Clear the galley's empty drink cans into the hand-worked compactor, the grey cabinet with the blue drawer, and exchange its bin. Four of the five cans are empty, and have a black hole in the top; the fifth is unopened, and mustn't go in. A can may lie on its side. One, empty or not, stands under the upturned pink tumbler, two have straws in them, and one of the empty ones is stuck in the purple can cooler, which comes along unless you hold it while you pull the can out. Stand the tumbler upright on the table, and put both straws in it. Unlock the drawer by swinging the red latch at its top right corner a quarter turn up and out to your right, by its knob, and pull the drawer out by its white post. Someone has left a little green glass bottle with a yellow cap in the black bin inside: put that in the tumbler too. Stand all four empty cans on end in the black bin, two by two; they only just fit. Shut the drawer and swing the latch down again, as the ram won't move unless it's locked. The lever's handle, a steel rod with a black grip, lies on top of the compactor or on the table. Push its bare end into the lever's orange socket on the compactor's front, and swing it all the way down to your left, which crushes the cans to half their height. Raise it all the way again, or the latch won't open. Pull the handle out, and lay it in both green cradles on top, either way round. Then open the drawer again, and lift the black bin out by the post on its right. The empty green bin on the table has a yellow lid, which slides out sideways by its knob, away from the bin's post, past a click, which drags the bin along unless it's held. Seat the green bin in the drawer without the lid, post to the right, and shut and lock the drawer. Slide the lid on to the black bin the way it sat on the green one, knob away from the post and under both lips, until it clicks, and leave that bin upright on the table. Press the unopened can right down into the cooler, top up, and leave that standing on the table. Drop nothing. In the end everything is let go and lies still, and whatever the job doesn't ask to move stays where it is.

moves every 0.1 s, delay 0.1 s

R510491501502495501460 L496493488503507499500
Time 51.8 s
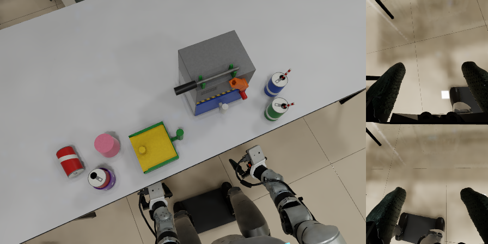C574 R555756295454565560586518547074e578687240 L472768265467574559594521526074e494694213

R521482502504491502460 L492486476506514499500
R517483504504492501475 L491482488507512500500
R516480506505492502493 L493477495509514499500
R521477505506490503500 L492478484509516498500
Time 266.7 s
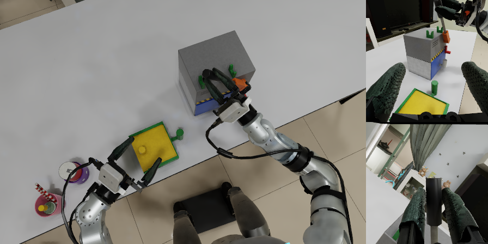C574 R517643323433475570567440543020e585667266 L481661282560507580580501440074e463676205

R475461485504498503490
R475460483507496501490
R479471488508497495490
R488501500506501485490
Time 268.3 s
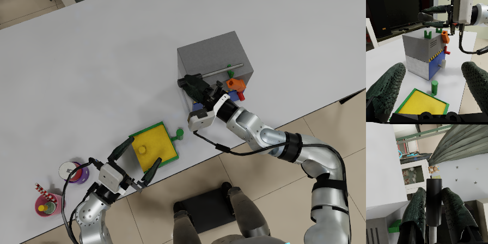C574 R503651322423504564510402519020e580653274 L481661282560507580580501440074e463676205

R497510503503501493490
R498507502503501495490
R498506502502501495490
R498506503502501495490
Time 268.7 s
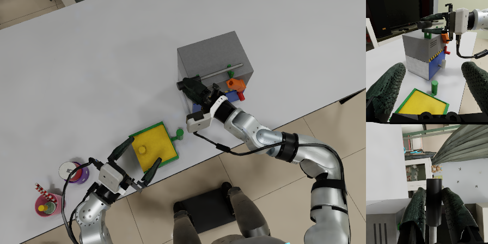C574 R502656323424509564502401516020e580653274 L481661282560507580580501440074e463676205

R498506503502501495490
R498505503503501496490
R498502502502501498490
R499499502
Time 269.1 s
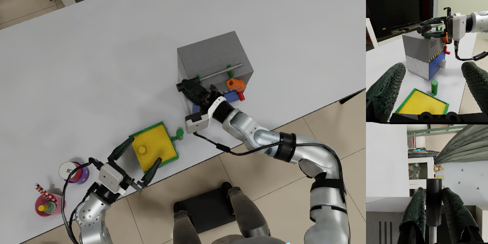C574 R502659323424512564496401515020e579653274 L481661282560507580580501440074e463676205

R499497501
R499497501
R499496501
R499496501
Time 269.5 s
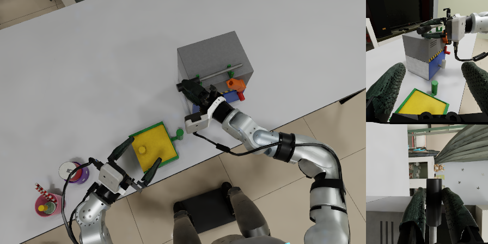C574 R502659324425512565496401514020e579653274 L481661282560507580580501440074e463676205

R499497501
hold
hold
hold
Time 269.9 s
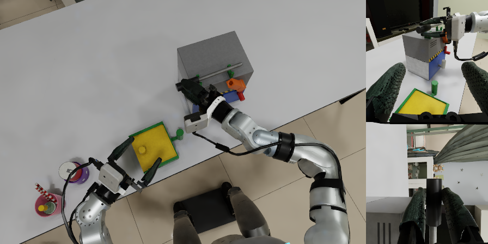C574 R502658324425512565496401514020e578653274 L481661282560507580580501440074e463676205

hold
R497503501501501499490
R494506503502503498490
R493509503502504498490
R496509504502504498490
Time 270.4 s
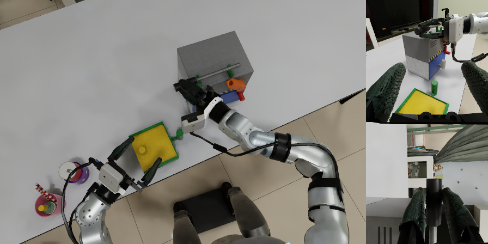C574 R500660324426512566496401513020e576654274 L481661282560507580580501440074e463676205

R499507504502503498490
R500507503
R500507501
R500508500
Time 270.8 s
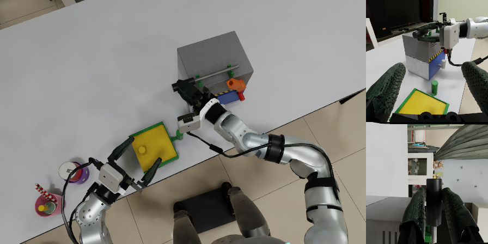C574 R499662325428511569494401511020e574655274 L481661282560507580580501440074e463676205

R501510500
R501509500
R501506499
R500504499
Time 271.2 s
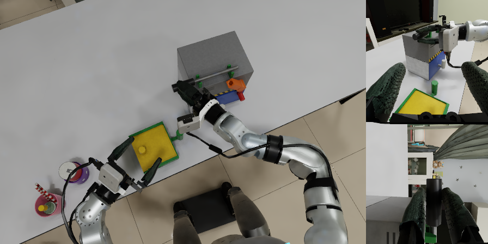C574 R499663325428511569494401510020e574656274 L481661282560507580580501440074e463676205

R500504499
R501504499
R501504499
R501503499
hold
